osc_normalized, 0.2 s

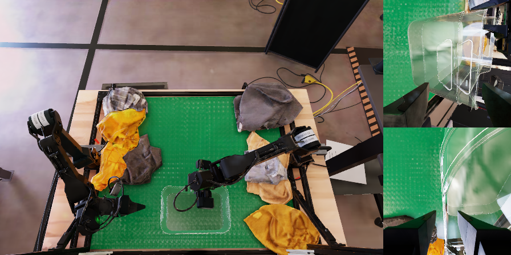R -134 0 102, -7 44 -90, -100 0 8, 30. L -209 209 135, 0 -90 -43, -1 -43 90, 49. Camera -301 32 1037, 42 -2 -91, -1 -100 1

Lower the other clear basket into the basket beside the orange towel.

[0.018, -0.075, 0.175, 0.002, -0.010, -0.006, 0.00, 0.000, 0.000, 0.000, 0.000, 0.000, 0.000, -0.25]
